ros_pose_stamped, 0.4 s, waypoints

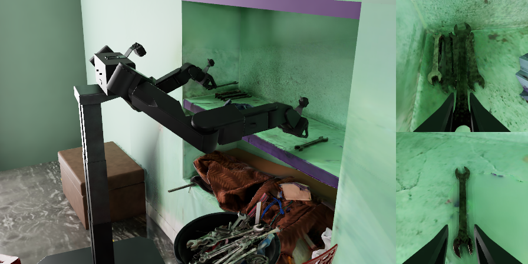R 603 -431 59, 71 22 -67, 30 -95 0, 34. L 565 307 76, 81 6 -59, 5 -100 -3, 21. Camera -327 -1708 626, 35 87 -34, 93 -37 0
right_pose: {position: {x: 0.6035, y: -0.4308, z: 0.0585}, orientation: {x: -0.902, y: -0.139, z: -0.403, w: 0.061}}
right_gripper: {position: 0.0338}
left_pose: {position: {x: 0.5652, y: 0.3072, z: 0.0762}, orientation: {x: -0.891, y: -0.017, z: -0.454, w: 0.024}}
left_gripper: {position: 0.0205}

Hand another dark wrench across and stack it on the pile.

right_pose: {position: {x: 0.5964, y: -0.4070, z: 0.0725}, orientation: {x: -0.885, y: -0.195, z: -0.419, w: 0.059}}
right_gripper: {position: 0.0341}
left_pose: {position: {x: 0.5338, y: 0.2614, z: 0.1162}, orientation: {x: -0.870, y: 0.080, z: -0.486, w: 0.021}}
left_gripper: {position: 0.0000}
